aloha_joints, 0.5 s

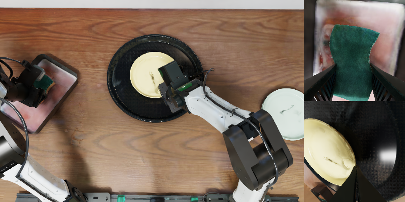R joints 31 110 67 -24 1 91, 367 -35 38, 34 18 -92, -80 -46 -38, 2. L joints 32 117 77 -38 17 57, 372 436 32, 32 -13 -94, -44 -90 -2, 59. Camera 49 17 885, 33 1 -94, 1 -100 0
[0.560, 2.043, 1.339, -0.663, 0.295, 1.002, 0.64, 0.547, 1.925, 1.168, -0.414, 0.016, 1.586, 0.02]

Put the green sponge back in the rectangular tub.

[0.575, 2.076, 1.338, -0.657, 0.330, 1.020, 0.94, 0.547, 1.933, 1.171, -0.416, 0.018, 1.586, 0.39]
